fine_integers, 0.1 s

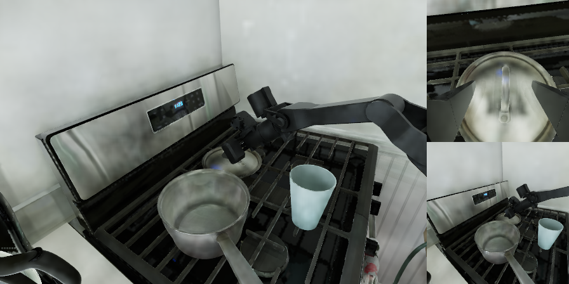R 615 -187 120, 76 -6 -64, -12 -99 -5, 82. Camera 293 332 496, 53 -69 -49, -82 -57 -7
61472,-18747,12013,28341,-2038,13275,8202

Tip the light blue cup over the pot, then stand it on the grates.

57473,-17005,15855,28095,-2197,13465,8557
